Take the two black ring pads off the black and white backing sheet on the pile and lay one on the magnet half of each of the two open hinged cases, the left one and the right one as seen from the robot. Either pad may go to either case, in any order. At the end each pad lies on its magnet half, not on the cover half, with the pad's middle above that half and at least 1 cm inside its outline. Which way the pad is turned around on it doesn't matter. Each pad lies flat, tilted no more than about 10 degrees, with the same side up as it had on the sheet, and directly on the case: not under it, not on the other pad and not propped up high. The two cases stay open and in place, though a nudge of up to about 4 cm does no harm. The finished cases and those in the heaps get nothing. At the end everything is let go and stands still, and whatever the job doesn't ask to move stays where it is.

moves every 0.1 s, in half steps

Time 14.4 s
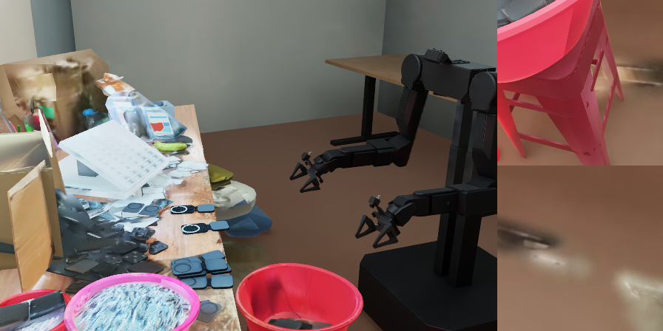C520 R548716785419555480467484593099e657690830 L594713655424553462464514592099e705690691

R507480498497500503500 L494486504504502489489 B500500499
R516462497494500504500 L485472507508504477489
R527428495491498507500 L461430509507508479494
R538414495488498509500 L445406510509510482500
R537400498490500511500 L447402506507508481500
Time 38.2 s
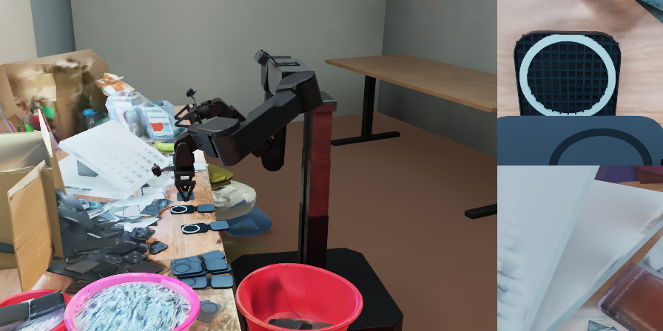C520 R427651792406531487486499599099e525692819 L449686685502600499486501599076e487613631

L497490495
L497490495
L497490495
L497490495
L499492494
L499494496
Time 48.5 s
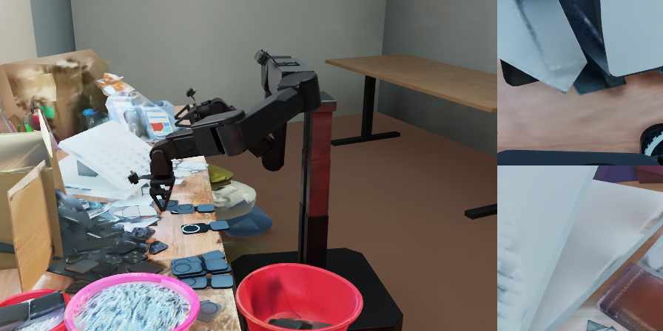C520 R428651793406531487486499599099e525692819 L435686663502600499497502600076e492604627

L548472460503486507500
L550476461503486505500
L550484461502484502500
L547488468502486502500
L542494474502490502500
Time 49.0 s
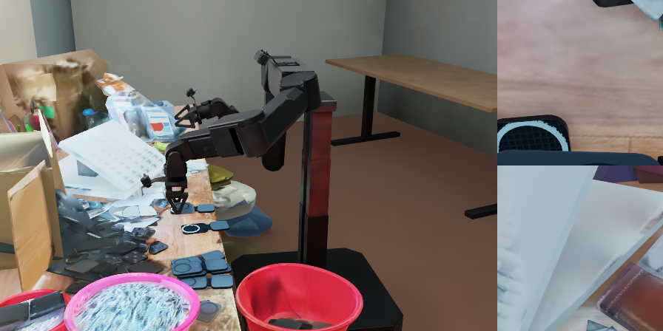C520 R428651793406531487486499599099e525692819 L447684653501600499484501599076e504603619

L537494479502490502500
L524492485502492502500
L518492490504494503500
L516494490502492502500
L516496488502492502500
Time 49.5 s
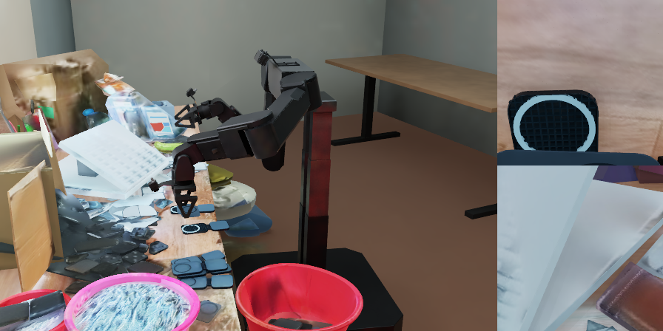C520 R428651793406531487486499599099e525692819 L452685650500600499477501597076e510603617

L513496492502494502500
L514494490502492502500
L513494492502492502500
L514494490502494502500
L509494493
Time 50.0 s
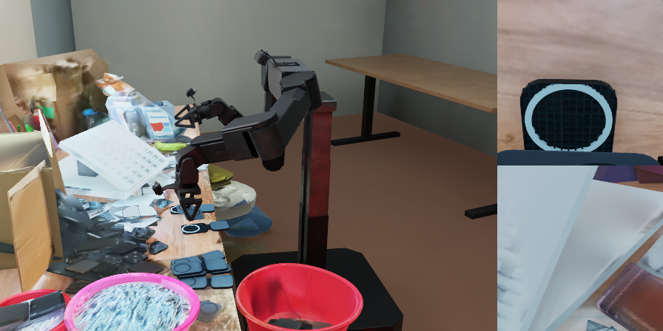C520 R428651793406531487486499599099e525692819 L455686648500600500472501596076e512603616

L505490497
L500488498
L500488500
L500488500
L500488500
L498492498
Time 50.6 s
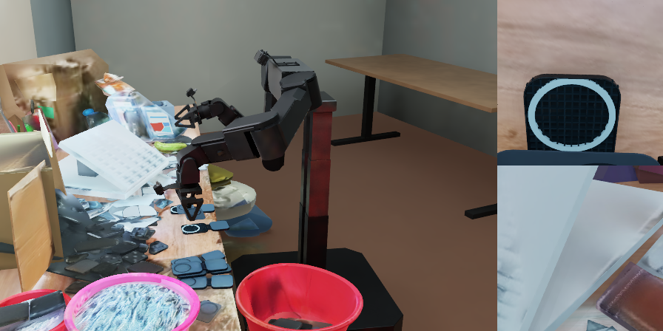C520 R428651793406531487486499599099e525692819 L456686648500600500472500596076e513603615

L496494497
L496494499
L498496500
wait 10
L500516498498498500500
L500532498
L504532501
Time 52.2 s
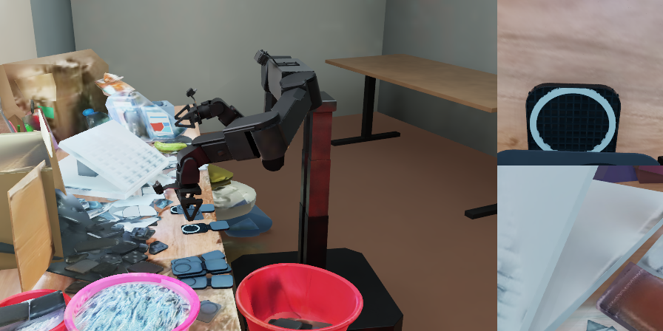C520 R428651793406531487486499599099e525692819 L454686647497600499471500596076e514603615

L510538499501498492500
L502536500
L502538500
L504534501
L506532501
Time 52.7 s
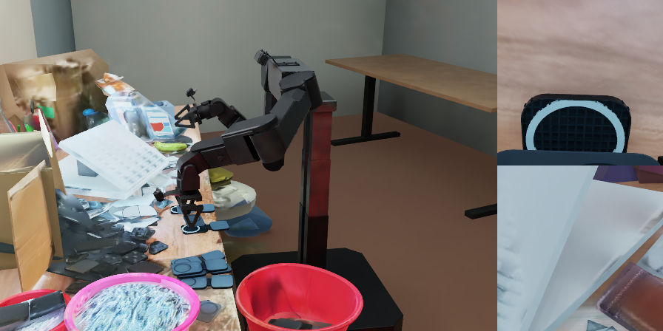C520 R428651793406531487486499599099e525692819 L455691647499600500470500596076e513605616

L504532501
L506530501
L504528503
L506526503
L504522503499500496520
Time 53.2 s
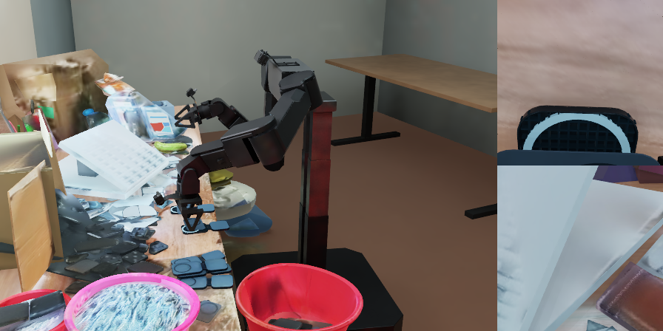C520 R428651793406531487486499599099e525692819 L455694647499600500470500595079e512607616

L506518503499500496520
L504516501499500496512
L504516501
L504516501
L504514501
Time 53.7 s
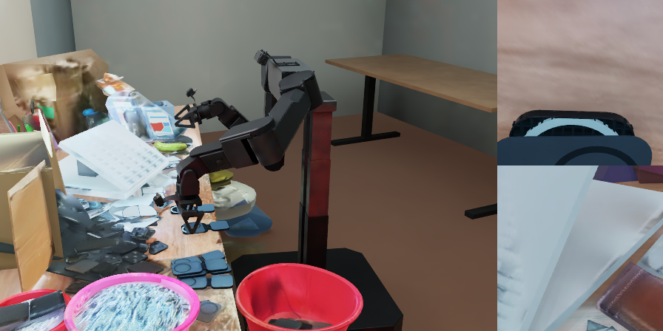C520 R428651793406531487486499599099e525692819 L455695647500600500470500596094e511607616

L504508499
L502504498
hold
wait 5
L500486500
L500472500
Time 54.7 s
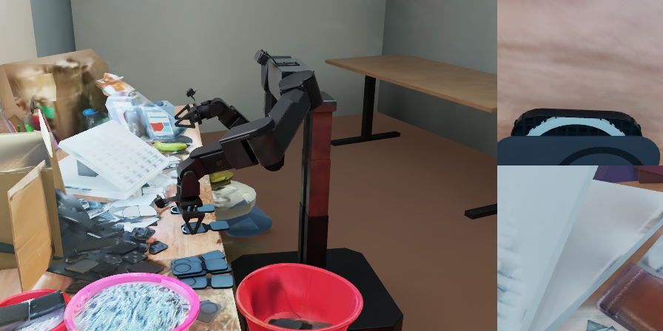C520 R428651793406531487486499599099e525692819 L456696647502600500470501595094e511607616

L499432494
L497396492501502506500
L499384476501500510500
L508394471501500506500
L503434482
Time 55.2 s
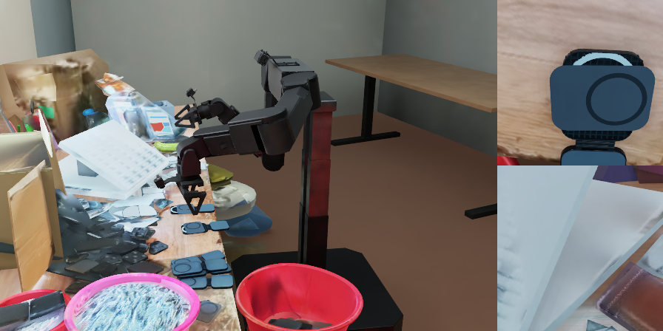C520 R428651793406531487486499599099e525692819 L458677642503600500469501595094e518599614

L494468497499500508500
L499488506
L499490506
L499490504
L499490504
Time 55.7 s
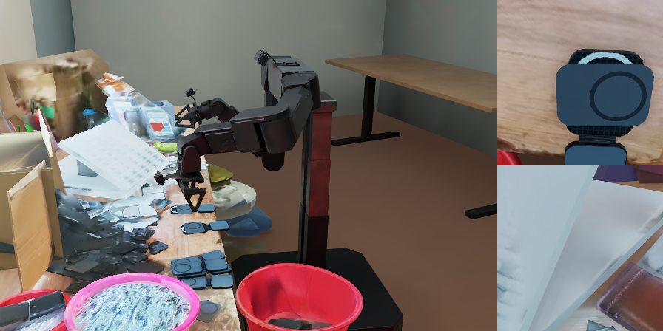C520 R428651793406531487486499599099e525692819 L458675642501600499470501595094e520598613

L497492504
L498494502
L496494499
L498496500
hold
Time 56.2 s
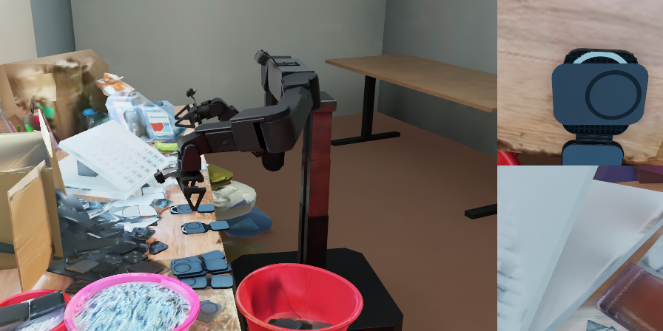C520 R428651793406531487486499599099e525692819 L458674643501600499470501596094e520597613

hold
hold
hold
hold
hold
